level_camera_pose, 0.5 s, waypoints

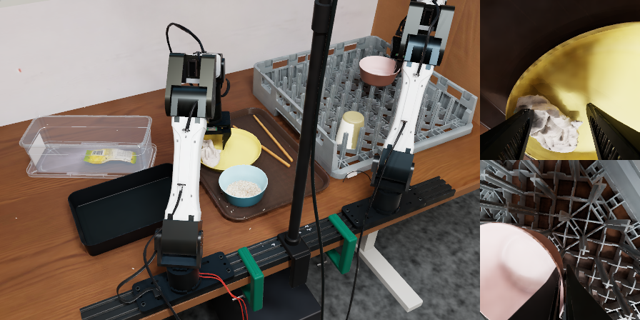R 469 680 1224, -14 95 27, 97 19 -16, 5. L -77 787 999, 0 100 -2, 100 0 5, 56. Camera 811, 0 64 76, 100 0 0
R617670556486595527597519484005 L481697500500600498600500505056

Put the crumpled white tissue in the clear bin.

R617670556486595527597519484028 L480697499500600498600500505050
